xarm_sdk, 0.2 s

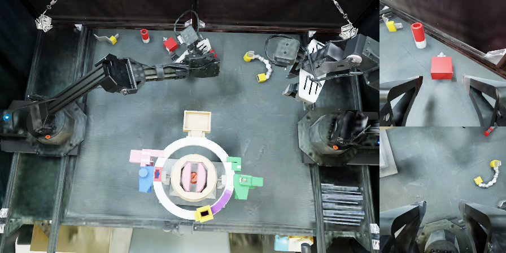R 67 -253 301, 9 31 -95, 96 -28 0, 43. L 318 60 42, 64 58 -50, 67 -74 0, 58. Camera -254 -10 1008, 27 1 -96, 4 -100 0
right.set_servo_cartesian([67.2, -252.7, 301.1, -179.7, -18.9, 73.7])
right.set_gripper_position(619)
left.set_servo_cartesian([317.9, 60.4, 41.7, -179.6, -59.8, 41.7])
left.set_gripper_position(834)

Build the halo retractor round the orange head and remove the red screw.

right.set_servo_cartesian([67.2, -252.7, 300.9, -179.6, -18.9, 73.7])
left.set_servo_cartesian([323.5, 67.0, 37.0, -179.1, -59.8, 41.4])
left.set_gripper_position(850)
